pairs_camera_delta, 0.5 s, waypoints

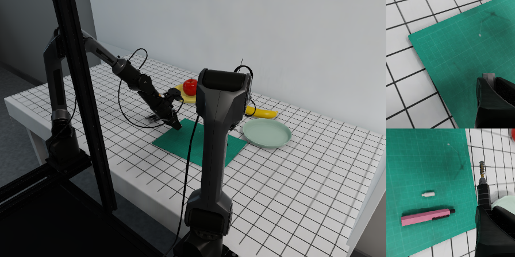R 120 -12 1018, -5 33 94, 65 -71 28, 13. L -59 -10 1106, 56 63 55, 42 36 -84, 13. Camera 668, 1 -83 -56

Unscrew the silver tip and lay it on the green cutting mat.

R: position x=+0 y=+7 z=+1 rotation rx=-0.9 ry=+0.1 rz=+0.7 grip=-13 | L: position x=+11 y=-8 z=+5 rotation rx=+4.8 ry=-12.6 rz=-6.6 grip=-13
